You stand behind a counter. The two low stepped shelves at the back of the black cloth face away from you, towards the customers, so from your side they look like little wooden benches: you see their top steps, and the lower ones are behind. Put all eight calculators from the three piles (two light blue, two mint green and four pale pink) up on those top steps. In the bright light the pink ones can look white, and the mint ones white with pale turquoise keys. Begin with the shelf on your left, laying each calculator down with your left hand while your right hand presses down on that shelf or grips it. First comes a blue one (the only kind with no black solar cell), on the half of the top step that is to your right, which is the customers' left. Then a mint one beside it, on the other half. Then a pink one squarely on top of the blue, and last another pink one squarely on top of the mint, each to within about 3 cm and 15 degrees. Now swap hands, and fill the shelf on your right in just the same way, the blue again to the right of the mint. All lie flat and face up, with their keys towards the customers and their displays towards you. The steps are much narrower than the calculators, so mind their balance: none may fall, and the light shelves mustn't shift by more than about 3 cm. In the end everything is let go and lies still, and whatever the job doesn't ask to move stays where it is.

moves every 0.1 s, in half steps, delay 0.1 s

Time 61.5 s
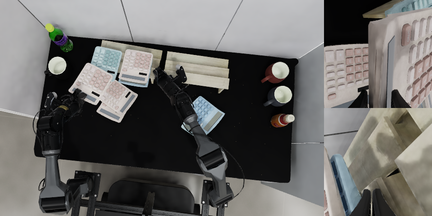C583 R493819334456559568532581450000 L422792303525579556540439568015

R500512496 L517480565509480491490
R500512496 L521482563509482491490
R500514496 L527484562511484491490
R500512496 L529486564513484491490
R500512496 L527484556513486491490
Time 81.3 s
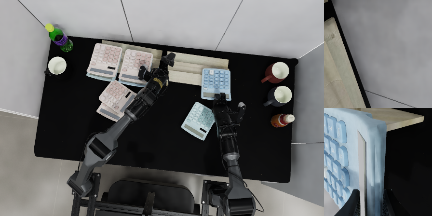C583 R559812303500570571495571430015 L507808339540553575525415546099

R505454512512500501490 L500530496494500504500
R505454512512500501490 L498530496494498504500
R505460510510500499490 L498530496492498505500
R502468506508500499490 L500530496492500505500
R504480502 L500530496492500505500
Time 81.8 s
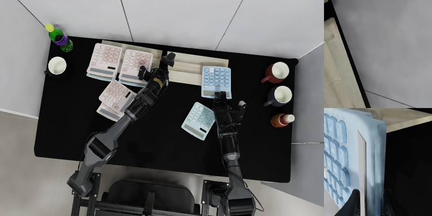C583 R559808304499568574495574433015 L507808339540552575525415546099

R504492498 L500530498494500504500
R504498498 L500528498494500504500
L500528498494500504500
L498530496492498505500
L498530496492498505500
L498530498492498505500
L500528498494500504500
R500508500 L500528498494500504500
R500512502502502500490 L500528498494500504500
R500522502 L500530496494500504500
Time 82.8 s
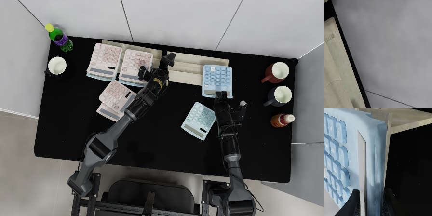C583 R559807304500567574495574433015 L507808339540552575525415546099

R498526504 L500530496494498504500
R496526506504502502490 L498530496492498505500
R496524506 L498530496492498505500
R496526506 L500530496492500505500
R494528506 L500528498494500504500
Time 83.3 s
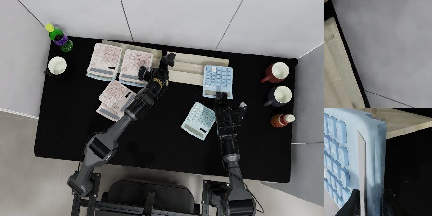C583 R560810304501565576494576435015 L507808339540552575525415546099

R494528504502500500490 L500530498494500504500
R494524504 L500530498494500504500
R494520504 L500530496492500505500
R494516504 L498530496492498505500
R492514503 L498530496492498505500
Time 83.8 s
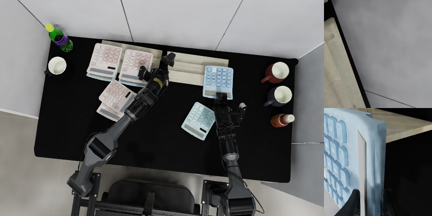C583 R561812305502564576493576436015 L507808339540552575525415546099

R492514503500498502514 L500530498494500504500
R492514503500498502514 L500528498494500504500
R492514503498498502511 L500528498494500504500
R494516498 L498530496492498505500
R496516498 L498530496492498505500
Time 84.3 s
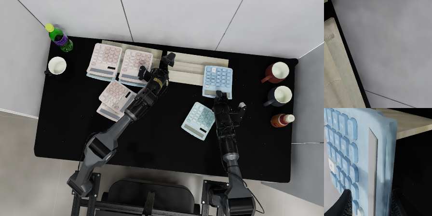C583 R560812305502563577494577437028 L507808339540552575525415546099

R498512498 L500530496492498505500
R498510496 L500530498494500504500
R498506496 L500528498494500504500
R500504498 L500528498494500504500
L498530496492498505500
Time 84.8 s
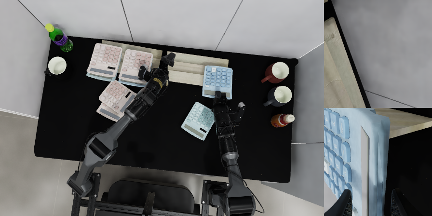C583 R560813305501564577493577436028 L507808339540552575525415546099

L498530496492498505500
L500530496492498505500
L500528498494500504500
L500528498494500504500
R501492488 L500528498494500504500
R502484478 L500530498494498504500
R499472458500498494500 L500530496492498505500
R496460444501494492500 L500530496492498505500
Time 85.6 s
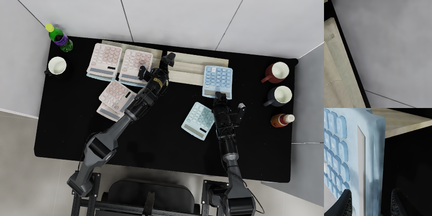C583 R560813303501565576494576435028 L507808339540552575525415546099

R492472444498486480500 L500530496494500504500
R488488449497478468500 L500530498494500504500
R487502457495472462500 L500530496494500504500
R489508463495468458500 L500530496492498505500
R487510467495468458500 L500530496492498505500
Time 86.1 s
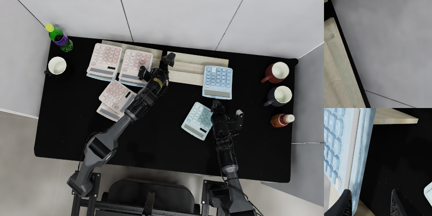C583 R557810294502566575514574434028 L507808339540552575525415546099

R487510467495468458500 L500532496492498505500
R487510467495468458500 L500530496494500504500
R487512469495468458500 L500530498494500504500
R488512471495468460500 L500530496492500505500
R490514471495468460500 L500530496492498505500
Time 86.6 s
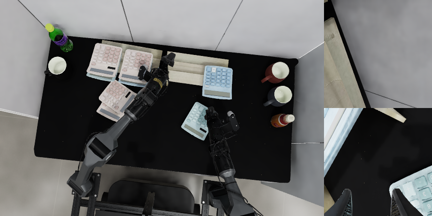C583 R554813288503569572547562438028 L507808339540552575525415546099

R490514473495468460500 L498530496492498505500
R490514473495468458500 L500528498494500504500
R490514473495468458500 L500528498494500504500
R490512473495470460500 L500528498494500504500
R490514473495470460500 L500530498492498505500
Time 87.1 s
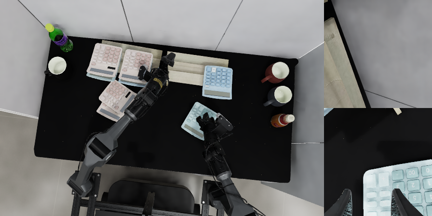C583 R550818282505573569577541451028 L507808339540552575525415546099

R490514475495470460500 L498530498492498505500
R492514475495468458500 L500530496494500504500
R492514475495468458500 L500528496494500504500
R492516475495468460500 L500530498494500504500
R492516477495470460500 L498530496492498505500
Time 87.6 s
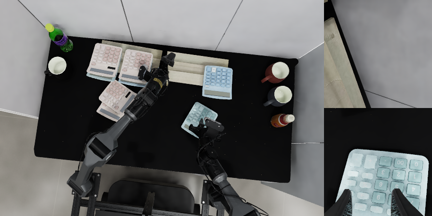C583 R547821277508574567593519468028 L507808339540552575525415546099

R492516477495470460500 L498530496492498505500
R492518477495470458500 L498530496492498505500
R494520476495470458500 L500530496494500504500
R494520478495468458500 L500530498494500504500
R494518478495468458500 L500530498494498504500
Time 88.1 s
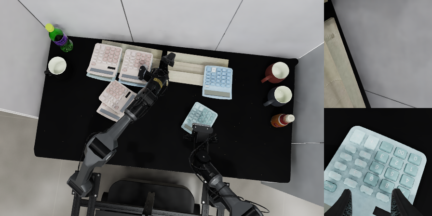C583 R543825272512574566599493490028 L507808339540552575525415546099

R492516479495468458500 L500530496492498505500
R492514481495470458500 L498530496492498505500
R492514481495470458500 L500530496494500504500
R495512482495470458500 L500530496494500504500
R495512482497470458500 L500530496492500505500
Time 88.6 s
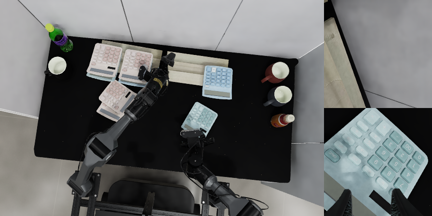C583 R540829268516574565594468514028 L507808339540552575525415546099

R495510482497470458500 L500532496492498505500
R495508484497470458500 L498530496492498505500
R495506486497468458500 L500528498494500504500
R495506488499468458500 L500530498494500504500
R497506488499468458500 L500528498494500504500
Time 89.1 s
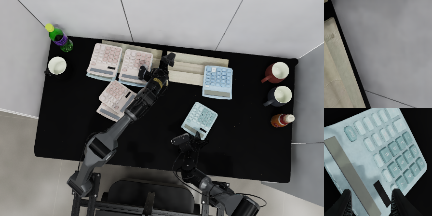C583 R536831264520572567573444538028 L507808339540552575525415546099

R497504490499470460500 L498530496492498505500
R502500496500480472500 L498530496492498505500
R502502498502480472500 L498530496492498505500
R502504496501476468500 L500528498494500504500
R502502498502482474500 L500528498494500504500
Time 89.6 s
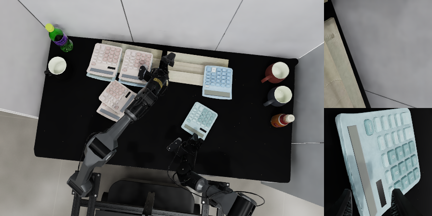C583 R535833262522569569554433551028 L507808339540552575525415546099

R502502500502482474500 L500528498494500504500
R502504500502482474500 L500530496494498504500
R504502502502486480500 L498530496492498505500
R506498504503494488500 L500530496492498505500
R506496504506498494500 L500530496492500505500
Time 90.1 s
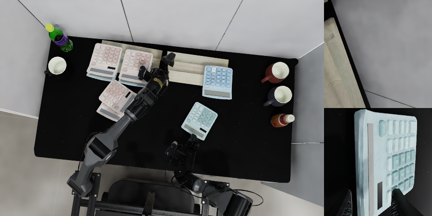C583 R534835261523567571536427558028 L507808339540552575525415546099

R506496504504500496500 L500530496494500504500
R506494504 L500528498494500504500
R506494504 L500530498494500504500
R506494504 L498530496492498505500
R504496502 L498530496492498505500
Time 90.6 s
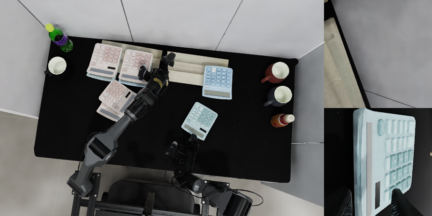C583 R534834262524566571534426557028 L507808339540552575525415546099

L498530496492500505500
L500530496494500504500
L500530498494500504500
L498530498492498505500
R499516510 L498530496492498505500
R500530520502500502500 L498530496492498505500
R498538524 L500528498494500504500
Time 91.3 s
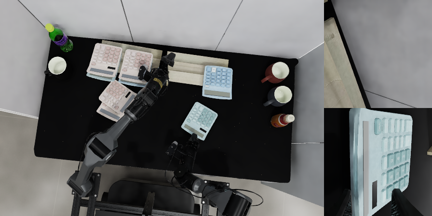C583 R535835263525564572534424556028 L507808339540552575525415546099

R496534520 L500528498494500504500
R495530516498496506500 L500530498494500504500
R497526514498498506500 L500530496494498504500
R499524514498498506500 L498530496492498505500
R499520512 L500532496492498505500
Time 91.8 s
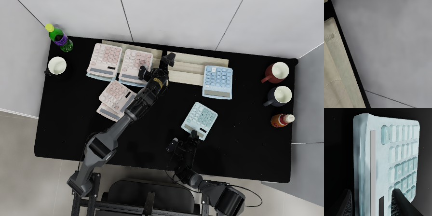C583 R535840266523564573534424555028 L507808339540552575525415546099

R499520510 L500530496492500505500
R499522510 L500528498494500504500
R498518506 L500528496494500504500
R496514500 L500528496494500504500
R496512496 L500530496492500505500
